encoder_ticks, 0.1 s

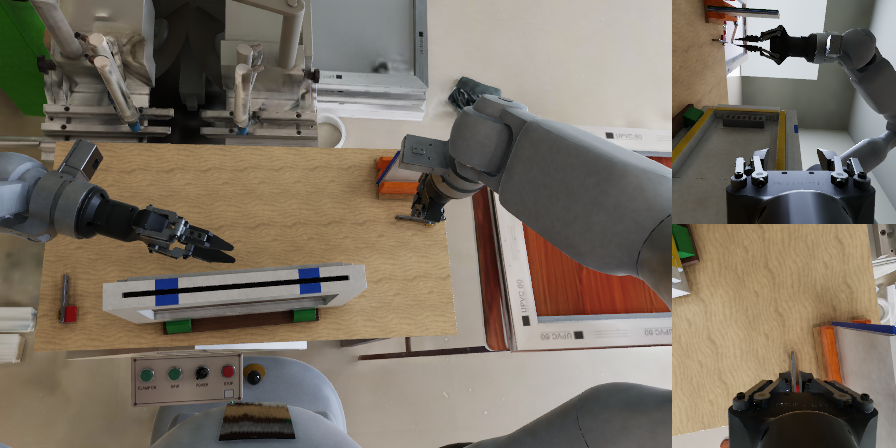R joints 84 71 -142 110 79 -18 -41, 404 -257 259, 2 1 -100, 99 -15 2, 10. L joints -62 -47 144 -109 -135 35 78, 291 46 391, -26 -97 2, 6 1 100, 59. Camera 142 9 1068, 27 -15 -95, 0 -99 16
3005,2855,432,3303,2950,1841,1579,10,1347,1515,3685,809,508,2448,2938,59

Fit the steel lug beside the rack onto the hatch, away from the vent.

2985,2855,446,3289,2921,1850,1562,10,1347,1515,3685,809,508,2448,2938,60
